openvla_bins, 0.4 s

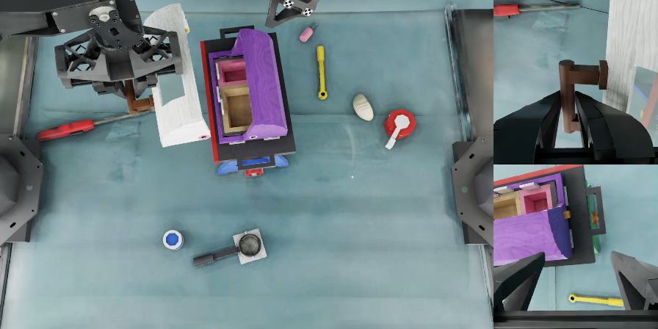R 37 -246 663, -46 43 78, 0 -88 48, 60. L -169 -110 621, -11 27 96, 97 -17 15, 10. Camera 783, 0 -26 -97

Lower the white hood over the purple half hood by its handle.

128 128 128 128 129 128 234 144 124 142 127 132 140 0
